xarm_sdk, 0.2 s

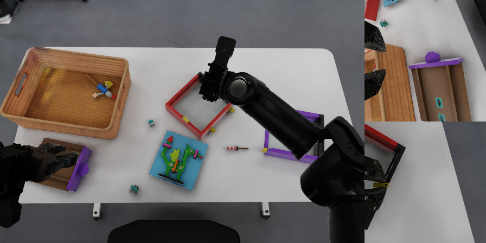R 621 -132 70, 47 -17 -87, -31 -95 2, 8. L 347 297 161, 47 -16 -87, 34 94 0, 31. Camera 146 -6 872, 39 -1 -92, 2 -100 2
right.set_servo_cartesian([621.2, -132.3, 69.8, 178.9, -29.8, -17.6])
right.set_gripper_position(73)
left.set_servo_cartesian([347.0, 297.2, 161.1, 179.8, 29.7, 160.3])
left.set_gripper_position(282)

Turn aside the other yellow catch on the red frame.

right.set_servo_cartesian([620.8, -132.8, 64.4, 178.9, -29.8, -14.6])
right.set_gripper_position(0)
left.set_servo_cartesian([347.0, 297.0, 161.0, 179.8, 29.8, 160.3])
left.set_gripper_position(277)
